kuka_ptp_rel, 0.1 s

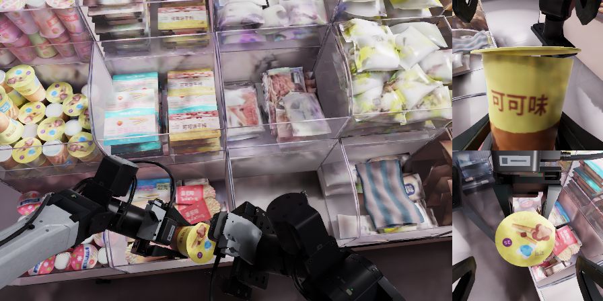R joints 32 48 39 -36 -29 -27, 169 -79 370, 26 74 -63, 94 -33 0, 97. L joints -31 95 50 -23 63 65, 195 -10 302, -31 -85 -43, -94 33 1, 53. Camera 77 -74 945, 43 -4 -90, -7 -100 1

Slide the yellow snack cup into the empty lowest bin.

R: PTP_REL {A1 0.03, A2 0.22, A3 -0.27, A4 0.37, A5 -0.12, A6 -0.11}
R: GRIP(98.2)
L: GRIP(16.2)
